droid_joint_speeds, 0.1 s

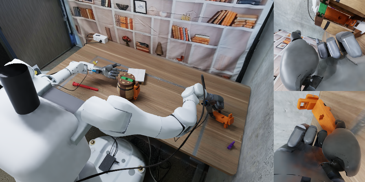R joints -12 -51 -60 -62 -67 -18 52, 582 -595 34, -41 -68 -61, -86 51 0, 40, tips -64 -139 233, -63 -193 232, -28 -136 138, -7 -141 132, 7 -152 120. L joints 36 26 13 -67 -38 35 -50, 566 86 164, -17 -88 45, 35 -48 -80, 61, tips -73 131 222, -74 206 222, -32 148 125, -15 158 120, 5 162 111. Camera -231 -439 965, 60 31 -73, 46 -89 0

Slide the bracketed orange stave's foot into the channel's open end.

[0.01, -0.01, 0.01, -0.01, -0.02, 0.02, -0.01, 1.00, 0.000, 0.000, 0.000, 0.000, 0.000, 0.000, 0.000, 0.000, 0.000, 0.000, 0.000, 0.000, 0.000, 0.000, 0.000, 0.00, 0.00, 0.00, 0.00, 0.00, 0.00, 0.00, 0.33, 0.000, 0.000, 0.000, 0.000, 0.000, 0.000, 0.000, 0.000, 0.000, 0.000, 0.000, 0.000, 0.000, 0.000, 0.000]
